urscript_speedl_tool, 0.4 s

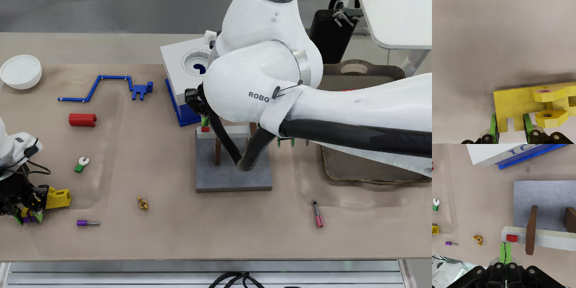R -11 652 446, -27 96 1, 96 27 4, 0. L -425 836 289, 4 95 -30, 99 0 15, 33. Camera 858, 1 86 51, 100 -2 0

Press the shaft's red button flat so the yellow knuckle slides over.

speedl(in_tool([0.000, 0.000, 0.000, 0.00, 0.00, 0.00]), a=5) # right
rq_move(254) # right
speedl(in_tool([-0.033, -0.001, -0.104, 0.00, 0.00, 0.00]), a=5) # left
rq_move(255) # left
